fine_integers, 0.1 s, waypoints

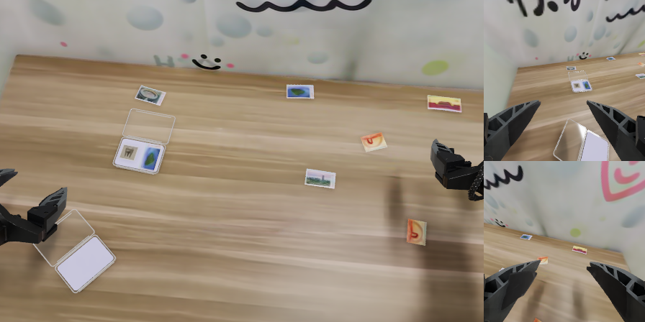R 461 -318 146, 80 18 -57, 24 -97 2, 79. L 353 297 131, 77 -22 -60, -27 -96 1, 79. Camera 102 -21 801, 42 4 -91, 8 -100 0
46138,-31753,14590,-26855,-3457,-14058,7880,35310,29733,13079,26735,-3638,13386,7880

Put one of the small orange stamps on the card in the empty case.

45722,-31587,14590,-26733,-4098,-13829,5207,35310,29733,13079,26735,-3638,13386,7880
